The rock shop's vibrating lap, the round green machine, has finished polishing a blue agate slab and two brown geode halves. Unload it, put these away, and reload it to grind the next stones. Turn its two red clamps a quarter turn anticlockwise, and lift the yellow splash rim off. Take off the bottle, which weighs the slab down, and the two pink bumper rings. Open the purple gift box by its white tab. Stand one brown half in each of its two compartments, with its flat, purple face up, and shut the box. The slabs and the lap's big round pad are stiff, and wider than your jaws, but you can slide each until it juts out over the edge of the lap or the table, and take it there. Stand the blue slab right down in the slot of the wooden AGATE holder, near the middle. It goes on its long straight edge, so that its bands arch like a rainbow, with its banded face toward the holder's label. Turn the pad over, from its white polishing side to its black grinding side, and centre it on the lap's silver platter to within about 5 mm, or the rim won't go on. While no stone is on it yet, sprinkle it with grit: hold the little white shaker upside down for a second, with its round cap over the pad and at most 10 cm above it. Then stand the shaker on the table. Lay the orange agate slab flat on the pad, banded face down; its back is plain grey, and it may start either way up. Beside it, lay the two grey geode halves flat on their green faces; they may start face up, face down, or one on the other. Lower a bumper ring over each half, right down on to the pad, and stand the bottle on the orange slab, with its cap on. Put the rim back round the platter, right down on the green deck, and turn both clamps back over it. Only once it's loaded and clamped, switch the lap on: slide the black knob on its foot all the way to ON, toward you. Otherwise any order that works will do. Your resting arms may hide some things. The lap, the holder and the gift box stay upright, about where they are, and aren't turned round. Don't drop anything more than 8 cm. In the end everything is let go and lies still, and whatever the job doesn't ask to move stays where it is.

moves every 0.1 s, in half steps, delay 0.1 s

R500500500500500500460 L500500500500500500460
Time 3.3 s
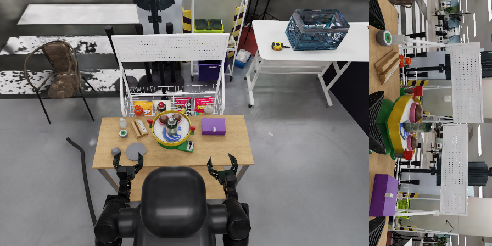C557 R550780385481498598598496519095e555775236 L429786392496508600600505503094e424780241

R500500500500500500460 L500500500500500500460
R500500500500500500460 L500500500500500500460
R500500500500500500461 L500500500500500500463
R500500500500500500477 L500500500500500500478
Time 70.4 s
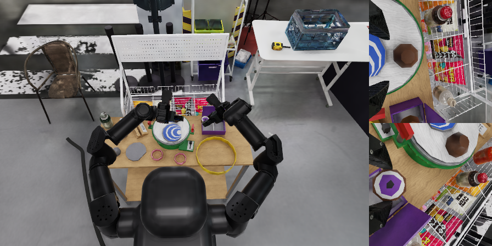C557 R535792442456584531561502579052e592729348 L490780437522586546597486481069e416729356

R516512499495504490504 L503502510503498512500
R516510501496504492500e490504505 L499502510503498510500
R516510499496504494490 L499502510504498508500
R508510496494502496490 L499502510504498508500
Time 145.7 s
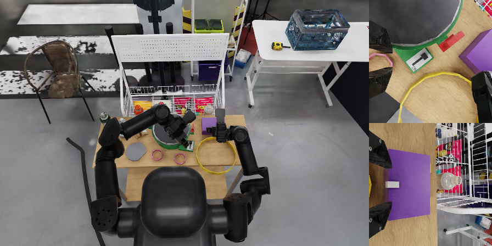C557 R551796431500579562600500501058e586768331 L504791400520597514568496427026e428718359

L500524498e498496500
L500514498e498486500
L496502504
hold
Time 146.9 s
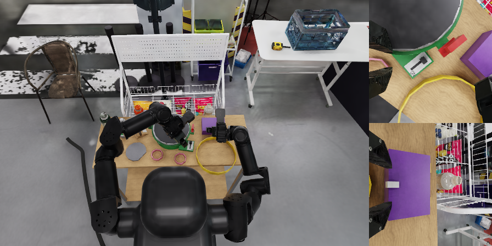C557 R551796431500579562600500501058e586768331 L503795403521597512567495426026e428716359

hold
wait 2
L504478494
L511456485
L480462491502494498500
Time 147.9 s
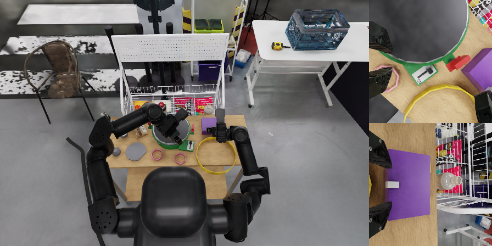C557 R551796431500579562600500501058e586768331 L494788403520596517572497431026e418712357

L432516506504486498500
L436516502504486498500
L432516502504486498500
L436514502504488498500
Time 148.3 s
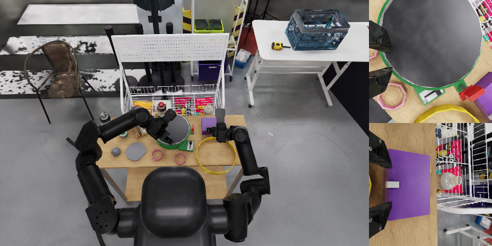C557 R551796431500579562600500501058e586768331 L480791405519595523579499439026e405715352

L436514504504488498500
L436514506504486498500
L436516506504486498500
L438518506504486496500
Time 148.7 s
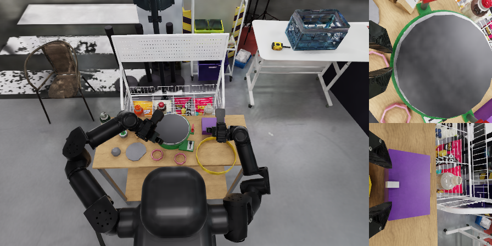C557 R551796431500579562600500501058e586768331 L465793407517594528585500447026e394717345

L436520506504486496500
L435520508504486498500
L441522511504486498500
L441526515504486496500
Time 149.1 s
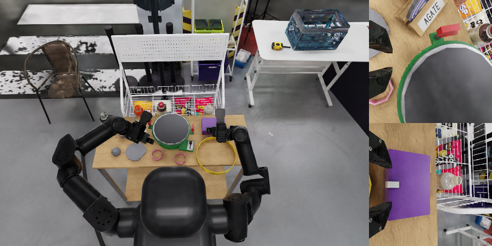C557 R551796431500579562600500501058e586768331 L451797410515593534590501457026e386720338

L447526515504488496500
L467516508502492498500
L479516509502494498500e494520492
L479520513502492498500e496522494
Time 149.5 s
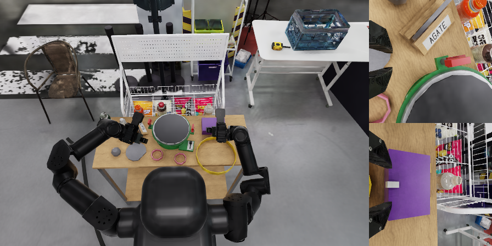C557 R551796431500579562600500501058e586768331 L442801413514591538593501464026e381723334

L475524511500492500500
L481516511500494500500
L485514509
L488512507500496498500
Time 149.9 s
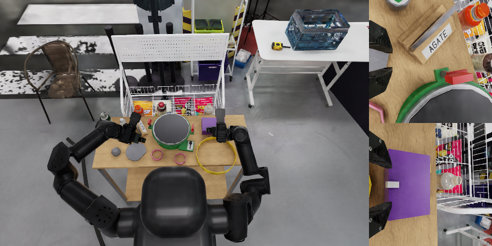C557 R551796431500579562600500501058e586768331 L438805416513591539595501468026e381726333

L490512505
L490512503500496500500
L488512503
L488512503500496500500
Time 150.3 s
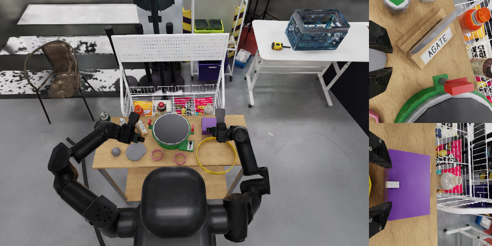C557 R551796431500579562600500501058e586768331 L437806417512591540595500470026e381726333

L492508502
L496504498
L496502498
L498502498
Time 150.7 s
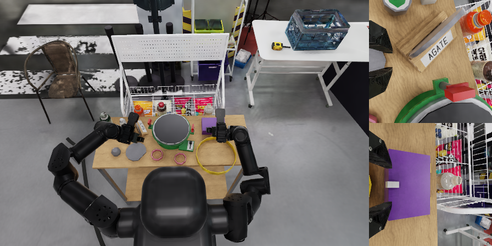C557 R551796431500579562600500501058e586768331 L435807418512591541596501471026e381727333

L498502498
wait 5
L500500500500500500540
L500500500500500500540
L500500500500500500532
L500500500500500500514
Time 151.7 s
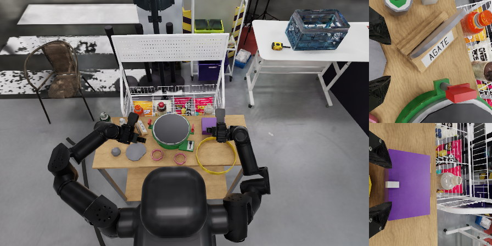C557 R551796431500579562600500501058e586768331 L435808418512591540596500471058e381727333

L500500500500500500505
hold
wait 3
L500522502
L498542502
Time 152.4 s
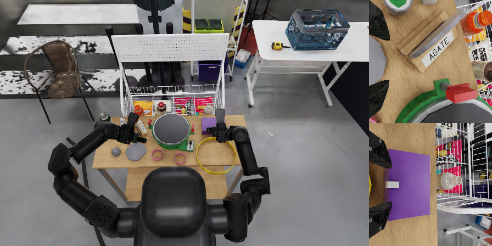C557 R551796431500579562600500501058e586768331 L435808418512591541596500471067e381727333

L500548500
L502542500500500498500
L502528500
L500518498
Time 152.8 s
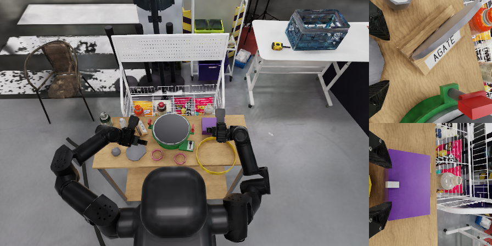C557 R551796431500579562600500501058e586768331 L435816418512591541596500471067e381730333

L500510502
L502510500
L504510500
L504508500
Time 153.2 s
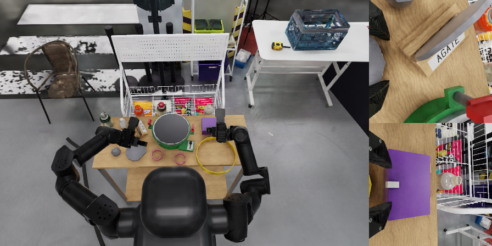C557 R551796431500579562600500501058e586768331 L435819418512591541596500472067e381731332

L501506490
L497504480
L492504469
L492504461
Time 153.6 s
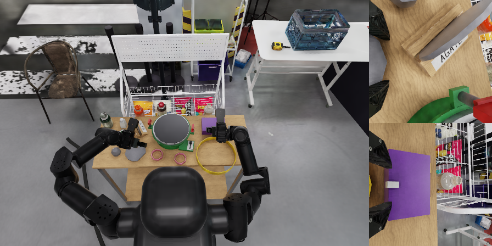C557 R551796431500579562600500501058e586768331 L434819416512590541596500472068e380731330

L492504457
L494502458
L494502458
L494504458
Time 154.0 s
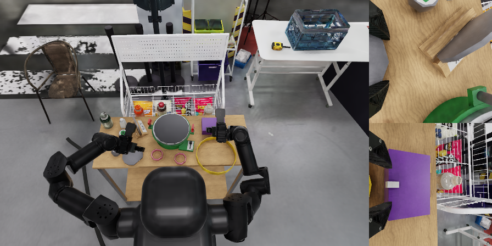C557 R551796431500579562600500501058e586768331 L431819408512590541596500472068e375731324

L494504458
L494502458
L494502458e484506467
L495504456e484506465
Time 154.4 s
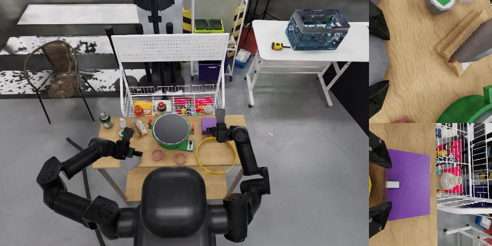C557 R551796431500579562600500501058e586768331 L429819401512590541596500472068e372730318

L498504472
L503502490
L504502498
L504502498
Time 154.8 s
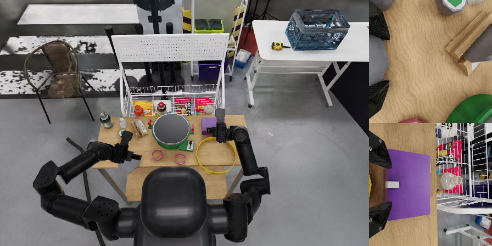C557 R551796431500579562600500501058e586768331 L428819396512590541596500472068e370731315

L506496506
L509490515
L507460514
L501432510
L499450510
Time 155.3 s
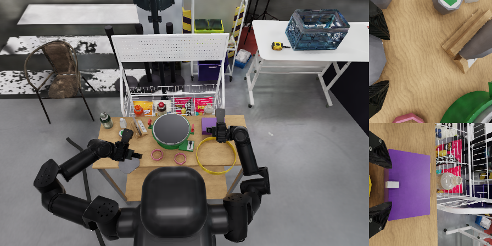C557 R551796431500579562600500501058e586768331 L429815397512591540596499472068e370730316

L500482504
hold
hold
hold
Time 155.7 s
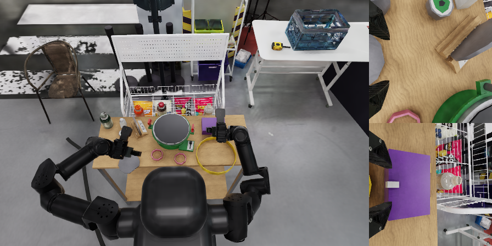C557 R551796431500579562600500501058e586768331 L429811398512591541596500472068e370728315

hold
L489494521514496499484
L476490541526490497484
L472492542530490496487
L473492545532490494495
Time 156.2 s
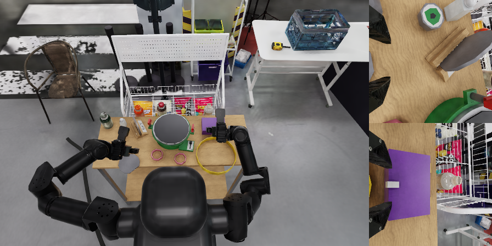C557 R551796431500579562600500501058e586768331 L425809405511584553597502476055e368729311

L472494542532490494500
L472496540530490496500
L472494542530490496500
L471494544532490494500
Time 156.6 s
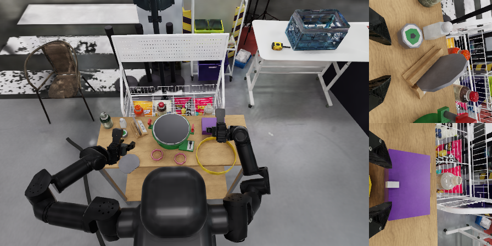C557 R551796431500579562600500501058e586768331 L419806415509568573599504484052e366730305

L465498544530488494500
L464500542530488496500
L481502525518494497500
L483506519514494497500
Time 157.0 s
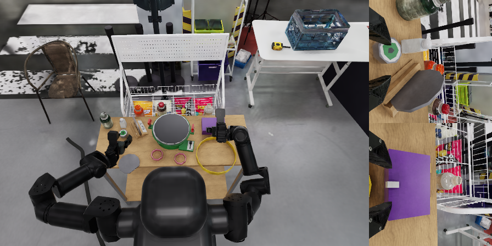C557 R551796431500579562600500501058e586768331 L413804424505549587600503492052e367734304

L480494531520494497500
L478502527518494499500
L485502515510496499500
L489504511508496498500
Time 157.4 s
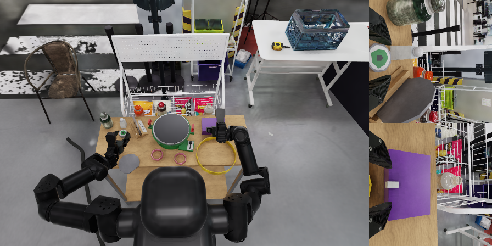C557 R551796431500579562600500501058e586768331 L409802429503538593600502496052e368737305

L491500516510496499500
L491504514508496498500
L489500511508496498500
L489500511508498500500
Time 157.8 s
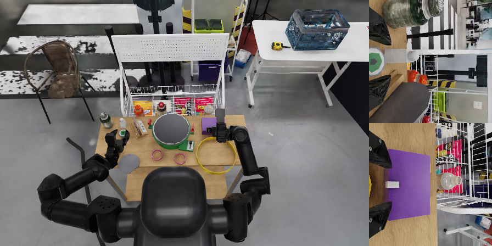C557 R551796431500579562600500501058e586768331 L407802432501532595600501499052e369740307

L491502512508498500500
L491502512508496498500e508522500
L496504506e506520498
L496502502
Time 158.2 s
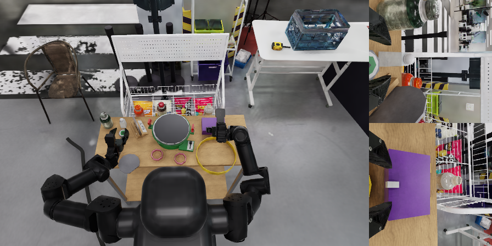C557 R551796431500579562600500501058e586768331 L406801435499526596600500501052e370743308

hold
hold
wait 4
L501504512502496500500
L501508522502490500500
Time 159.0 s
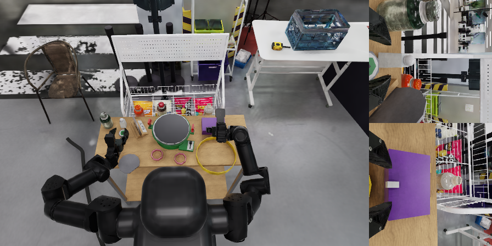C557 R551796431499579562600500501058e586768331 L405802435498526597600500502052e371744308

L503506520500492500500
L499502518
L495498518
L497498518
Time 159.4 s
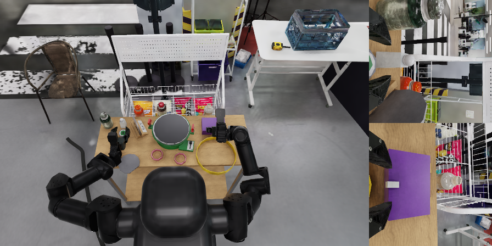C557 R551796431499579562600500501058e586768331 L406804439494526596600500506052e373746311

L497500516500498500500
L497498518
L497498516
L498496508
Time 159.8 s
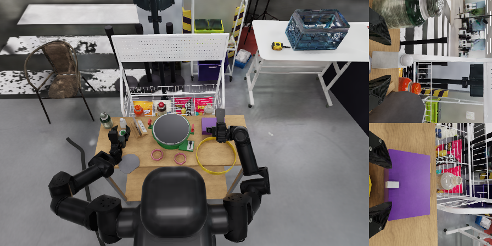C557 R551796431499579562600500501058e586768331 L406804442493526596600500507052e374747313

L500496504
L500496502
L500496502
L500496502
L500496502
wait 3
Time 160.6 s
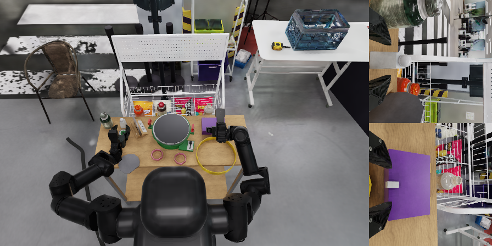C557 R551796431499579562600500501058e586768331 L405804442493526596600500507052e375748314

hold
L499502512
L499504522
L497504520
L495504516
L495506514500498500500
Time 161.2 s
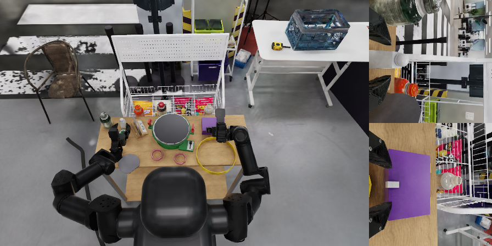C557 R551796431499579562600500501058e586768331 L405804446493526596600500507052e376749316

L497504514
L497504514
L497504516
L497504512
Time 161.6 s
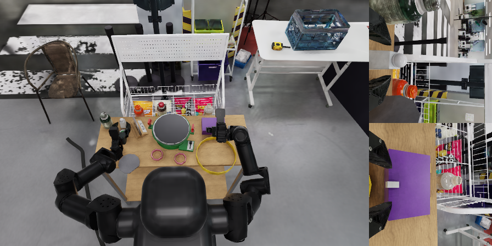C557 R551796431499579562600500501058e586768331 L405805449493526596600500508052e378750317

L498502506
hold
hold
hold
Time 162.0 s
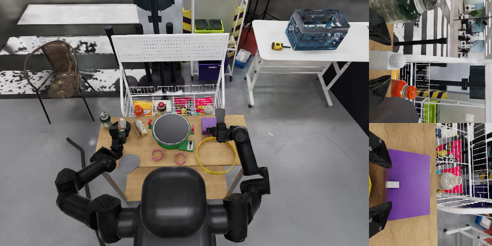C557 R551796431499579562600500501058e586768331 L405806450492526596600500508052e378750318

L500500500500500500470
L500500500500500500470
L500500500500500500477
L500500500500500500491
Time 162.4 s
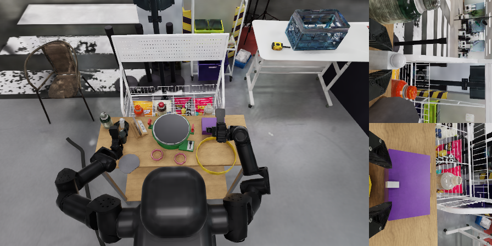C557 R551796431499579562600500501058e586768331 L405806450492526596600500508030e378750318

L500500500500500500493
L500500500500500500493
L500500500500500500493
L500470500
L500438498
L513402491506498500490
L529392478510498501490
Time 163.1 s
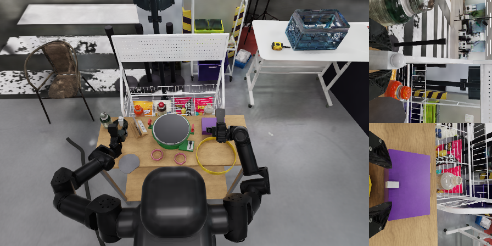C557 R551796431499579562600500501058e586768331 L404798449491526596600501509030e376746317

L550396465512500501490
L554400459514500501490
L565408456516500501490
L565410456516498501490e495502488
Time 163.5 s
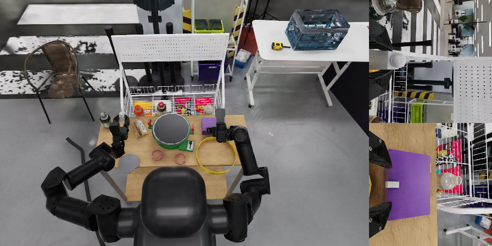C557 R551796431499579562600500501058e586768331 L412777442489517598599501511030e372741313

L566434462514498501490e504514498
L564460466512498501490
L566474468510500501490
L543484478
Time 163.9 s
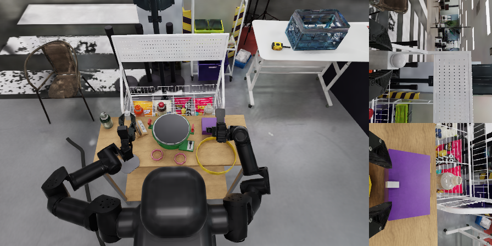C557 R551796431499579562600500501058e586768331 L425763435486506599599501514030e373743314

L547494481504500500490
L559494477508496502490
L578496474510500501490
L547502483
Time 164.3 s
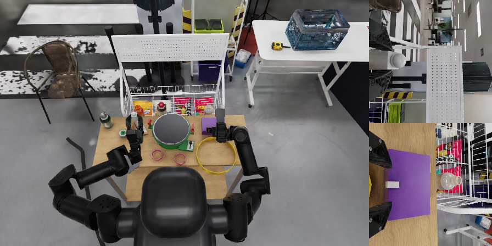C557 R551796431499579562600500501058e586768331 L436760431484500599599501516030e377747318

L545508485504500500490
L559506481508498502490e539550516
L573512478508498500490e549562517
L541510486
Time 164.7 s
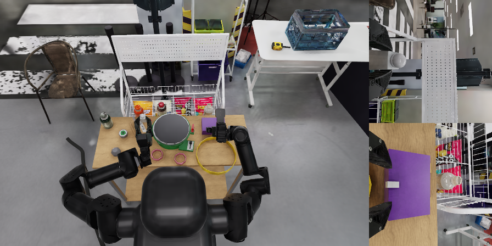C557 R551796431499579562600500501058e586768331 L448760428484494598599501516030e383754322

L541512488504498500490
L553512485508496502490
L571522480508498502490e562562504
L543518488e543552488
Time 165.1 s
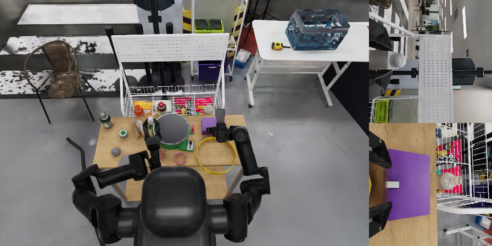C557 R551796431499579562600500501058e586768331 L459761425482488598598500518030e392762326

L541522488502498500490
L553512487508496500490
L571520482508498500490e571556488
L543518488e552550473
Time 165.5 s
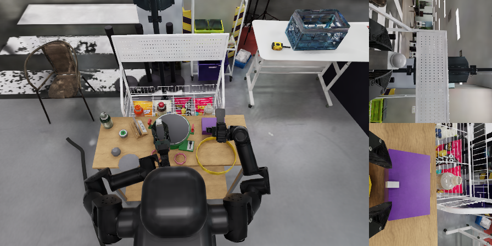C557 R551796431499579562600500501058e586768331 L471763422481482596598500520030e403771326

L533522490500498500490
L535510490506498502490
L541512488e550536475
L531514490502498500490e546538467
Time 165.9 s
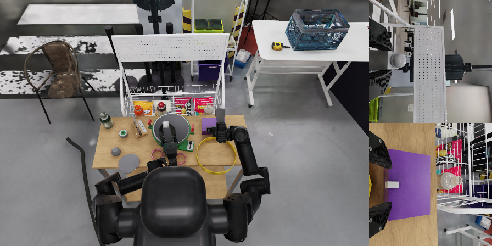C557 R551796431499579562600500501058e586768331 L479765420481478596598500520030e413779323

L521516491
L516510495502498500490
L510506497e523518477
L510506501e525520475
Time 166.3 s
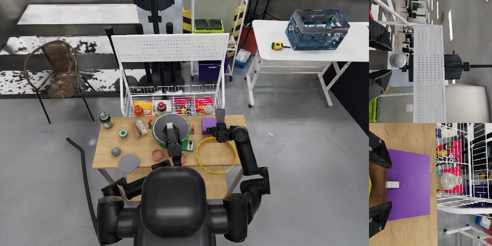C557 R551796431499579562600500501058e586768331 L484767419479477595598500521030e420783319

L506506506500498500490
L507500510
L509500511
L508496508e519508491
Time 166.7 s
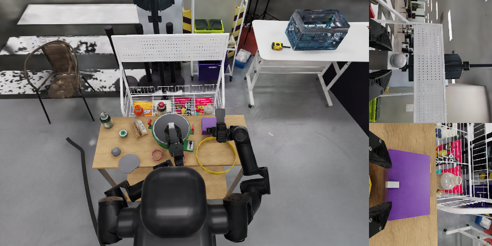C557 R551796431499579562600500501058e586768331 L486768420479477595598500522030e424786317

L504498504512510457490e532518472
L498506500519520415490
L494514500522524401490
L492512500522524399490
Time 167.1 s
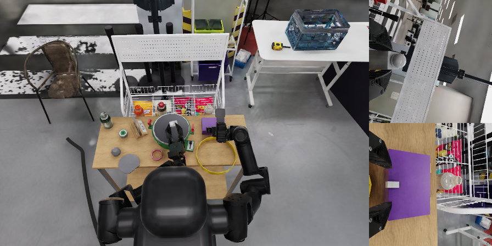C557 R551796431499579562600500501058e586768331 L487765421480475595592461509030e431788314

L494514498522524397490
L494512498520524399490
L498508496520524403490e541488518
L502498494523524405490e516486531
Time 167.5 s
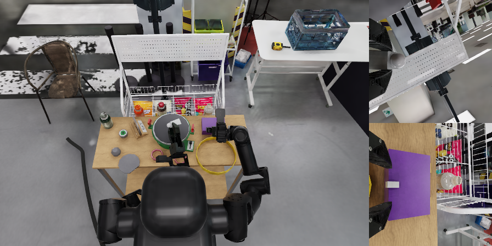C557 R551796431499579562600500501058e586768331 L486768421479477595539409486029e445789311

L504490494526526397490
L502494492527528383490
L499498486530530365490
L495494484533532350490e489528417
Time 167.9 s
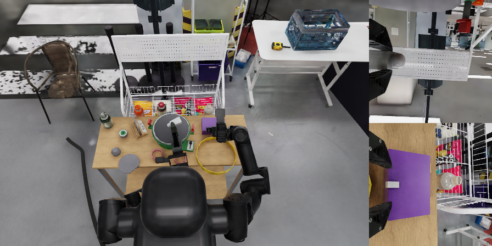C557 R551796431499579562600500501058e586768331 L488768423482476595488404474029e446789311

L483486479535532338490e485526411
L467480478536528332490e485522417
L451482481531524338490e486516433
L451488487526522351490e495510454
